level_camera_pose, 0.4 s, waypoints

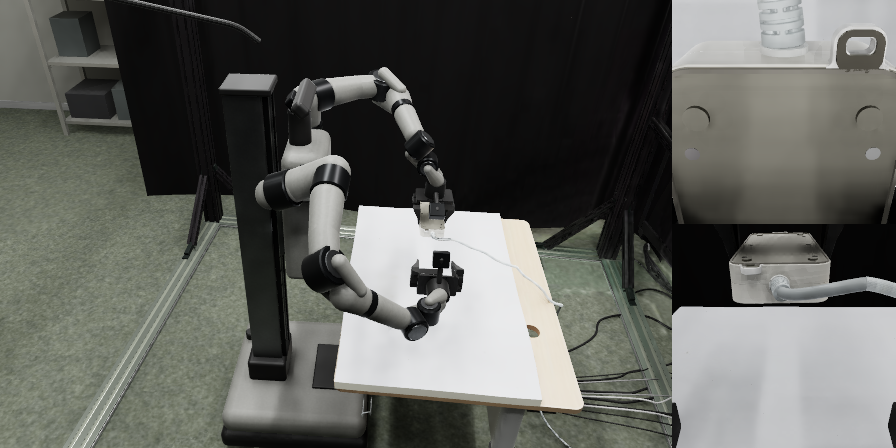R 269 934 1171, 8 0 100, 100 0 -8, 89. L 279 902 1333, 0 100 0, -100 0 7, 69. Base. Camera 1066, 0 56 83, 100 0 0
R567734543508500600600500492089 L570726583500600500400500507069 B500500500

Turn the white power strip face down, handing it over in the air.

R567734543508500600600500492090 L570725583498597474400500508050
